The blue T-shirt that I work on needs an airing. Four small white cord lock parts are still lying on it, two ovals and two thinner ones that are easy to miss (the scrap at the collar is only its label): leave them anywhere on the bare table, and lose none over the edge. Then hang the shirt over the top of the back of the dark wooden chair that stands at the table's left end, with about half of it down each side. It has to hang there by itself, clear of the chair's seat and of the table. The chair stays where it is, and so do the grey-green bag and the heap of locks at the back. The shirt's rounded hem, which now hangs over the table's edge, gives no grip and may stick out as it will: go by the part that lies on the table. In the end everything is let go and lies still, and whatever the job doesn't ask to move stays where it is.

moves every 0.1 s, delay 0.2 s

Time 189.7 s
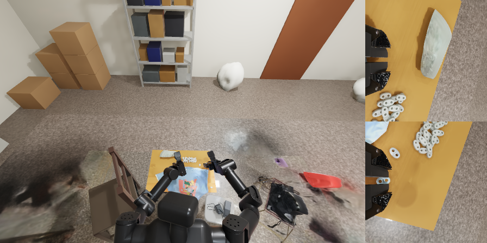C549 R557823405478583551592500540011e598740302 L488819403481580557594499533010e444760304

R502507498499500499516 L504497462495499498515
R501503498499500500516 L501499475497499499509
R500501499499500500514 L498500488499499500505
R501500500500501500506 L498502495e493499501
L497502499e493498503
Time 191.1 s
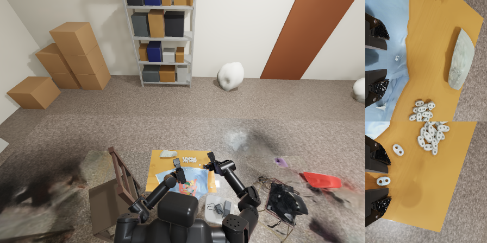C549 R558827404479584550592500539025e596741303 L488817384481584550593500536032e436765296

R476474498500501500500 L484500488498498499500
R455482494500502500500 L476500484498496500500e477501491
R442492491500503500500 L473499481499496500500e484507478
R432501486498503501500 L467499481499496500500
R434502485498504500500 L464501480497495498500
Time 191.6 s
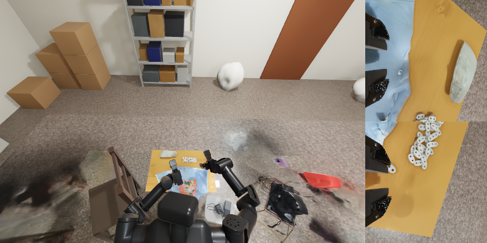C549 R550818403482584550593499536025e595741304 L481816380480586548592500539032e430766293

R434501486499504500500e451524502 L460501485498497498505
R434502485498504500500e448522500 L458501490499500499505
R434503485498504501500 L459501496500502500505
R435502486498504500500 L462500500500503501500
R440503486498504500505 L468500502
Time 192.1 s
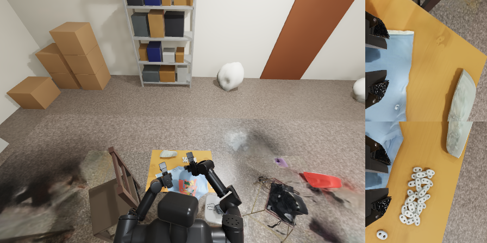C549 R512818397486586550596499529025e571753307 L461816373480587546591499542036e426770278

R444503487498503500505 L474500503500501500500
R462504491e477495505 L483501501
R475502494499501500500e489493508 L488501501
R493500501 L496501500
R497500500
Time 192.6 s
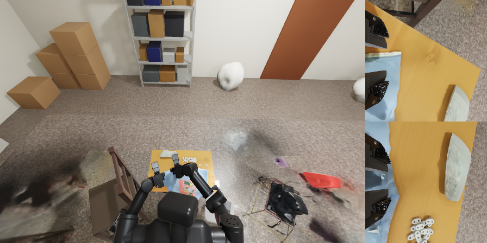C549 R485819392487587548597501523030e551755308 L448816374481587546592500540038e416768276

hold
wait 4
R499506500501501499500
R499512500
R498518498499501500500
R500521497e503497504
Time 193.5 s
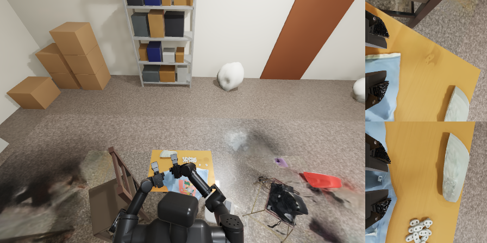C549 R484819393489586549598500522030e550754309 L448816374481587546592500540038e415768276

R500517497e506496505
R503512501
R500505501500500500471
R500502500500500500471
R502503499500500500479e506496505
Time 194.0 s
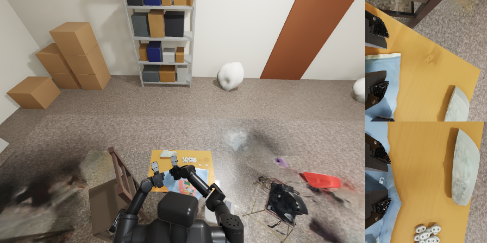C549 R483827392489587549598500521026e551753310 L448816374481587546592500540038e415768276

R502504498500500500493e507495506
R503504498500499498493
R503504498500499498493
R502497498
R502490498
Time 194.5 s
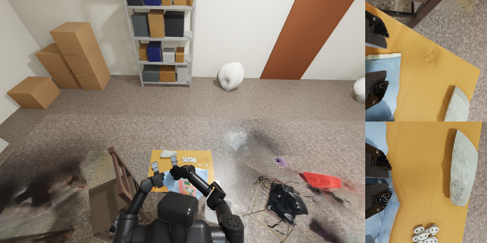C549 R483827393489586549598500521009e552751312 L448816374481587546592500540038e415768276

R500484499e509492508
R497481502e509490510
R499486505
R498493503
R499497501
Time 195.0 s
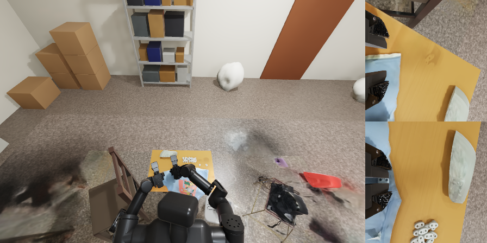C549 R484822392490587548598499521009e554750313 L448816374481587546592500540038e415768276

R498497501
R498497501
R498497501
R499498501
hold
